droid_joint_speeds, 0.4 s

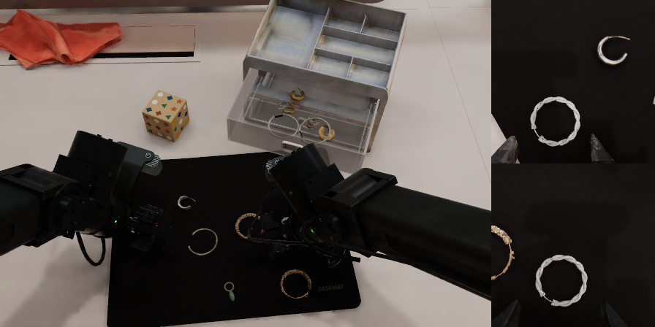R joints 35 102 64 -27 8 17, 343 -93 38, 41 12 -91, 27 -96 0, 51. L joints -21 98 58 -24 -1 1, 359 155 42, 40 -16 -90, -39 -92 -1, 50. Camera 0 -13 713, 56 -1 -83, -2 -100 -1

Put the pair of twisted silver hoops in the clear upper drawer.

[-0.03, 0.19, -0.01, 0.20, -0.01, -0.02, 0.42, 0.00, 0.19, 0.00, 0.19, 0.00, 0.00, 0.43]
